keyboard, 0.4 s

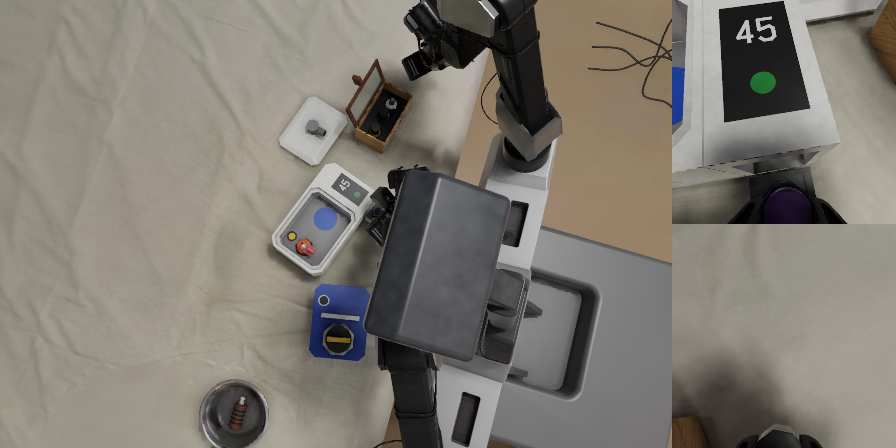R 178 973 522, -18 93 31, 87 0 49, 20. L 93 998 201, -27 92 28, 72 0 69, 23. Camera 1062, 0 98 18, 100 0 0

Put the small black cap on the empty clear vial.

R> a41 s57 k1 l1 x14 L> x12
